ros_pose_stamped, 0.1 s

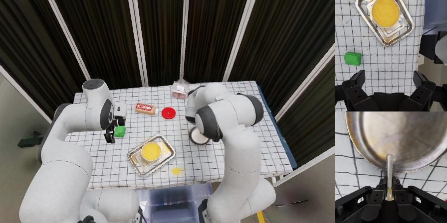R 529 -211 26, 40 6 -91, -14 99 0, 8. L 319 260 297, -4 1 -100, -100 0 4, 85. Camera -130 19 1108, 57 -2 -82, -4 -100 0
right_pose: {position: {x: 0.5290, y: -0.2110, z: 0.0255}, orientation: {x: -0.071, y: 0.975, z: 0.015, w: 0.209}}
right_gripper: {position: 0.0077}
left_pose: {position: {x: 0.3191, y: 0.2599, z: 0.2971}, orientation: {x: 0.708, y: -0.706, z: -0.018, w: 0.013}}
left_gripper: {position: 0.0850}

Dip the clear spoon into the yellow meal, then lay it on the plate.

right_pose: {position: {x: 0.5248, y: -0.2107, z: 0.0352}, orientation: {x: -0.070, y: 0.975, z: 0.016, w: 0.209}}
right_gripper: {position: 0.0002}
